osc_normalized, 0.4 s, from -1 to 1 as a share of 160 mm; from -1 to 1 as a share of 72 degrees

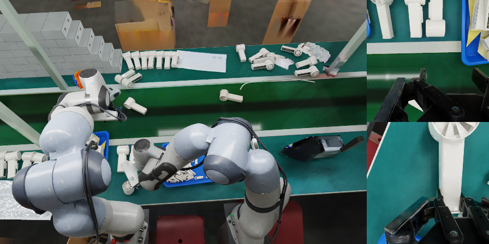R 237 206 22, -8 10 -99, 87 50 -2, 26. L 476 353 228, -4 0 -100, 2 100 0, 78. Camera -134 19 1192, 52 -3 -86, -6 -100 -1

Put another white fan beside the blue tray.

[0.003, 0.002, 0.002, 0.000, 0.000, 0.000, 1.00, 0.001, 0.000, 0.003, 0.000, 0.000, 0.000, -0.78]
